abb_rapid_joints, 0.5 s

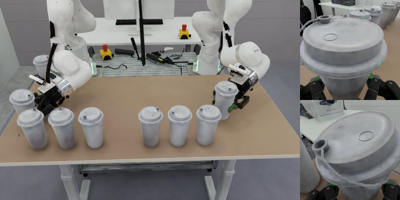R joints 13 19 -7 -130 -116 123 155, 641 -511 60, 67 -70 -25, -72 -69 0, 68. L joints -10 18 15 -128 -116 120 146, 661 299 91, 65 -71 -26, -74 -68 0, 68. Camera 1487 -26 729, -81 3 -58, 4 100 0
T_ROB_R: MoveAbsJ [12.9,19.2,-7.4,-130.2,-116.1,123.0,154.5], vmax, fine, tool0;
T_ROB_R: g_MoveTo 68.0;
T_ROB_L: MoveAbsJ [-9.9,17.9,15.3,-127.6,-116.4,120.2,145.7], vmax, fine, tool0;
T_ROB_L: g_MoveTo 68.0;

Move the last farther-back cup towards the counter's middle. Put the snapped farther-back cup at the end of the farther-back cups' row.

T_ROB_R: MoveAbsJ [10.0,19.0,-4.4,-130.3,-116.4,122.4,154.1], vmax, fine, tool0;
T_ROB_R: g_MoveTo 28.6;
T_ROB_L: MoveAbsJ [-12.0,30.8,14.4,-109.0,-130.3,131.4,143.7], vmax, fine, tool0;
T_ROB_L: g_MoveTo 28.5;
